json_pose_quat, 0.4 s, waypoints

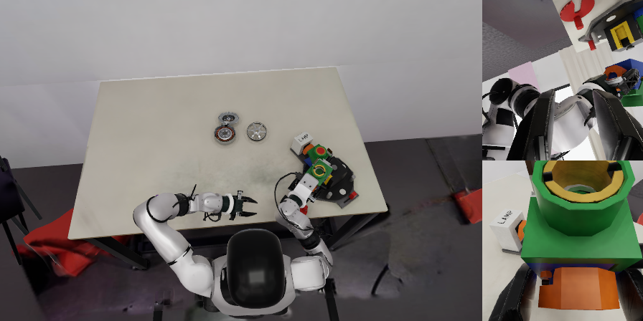R 311 -232 163, 71 -67 -21, -69 -72 -5, 63. L 224 -26 165, 5 -84 -54, 93 -16 33, 30. Camera -100 35 1049, 49 -3 -87, -5 -100 0
{"right": {"position": [0.311, -0.232, 0.163], "rotation": [0.217, 0.717, -0.304, 0.588], "gripper": 0.063}, "left": {"position": [0.224, -0.026, 0.165], "rotation": [0.407, 0.717, 0.507, -0.253], "gripper": 0.030}}

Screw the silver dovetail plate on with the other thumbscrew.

{"right": {"position": [0.328, -0.241, 0.134], "rotation": [0.243, 0.750, -0.391, 0.475], "gripper": 0.049}}
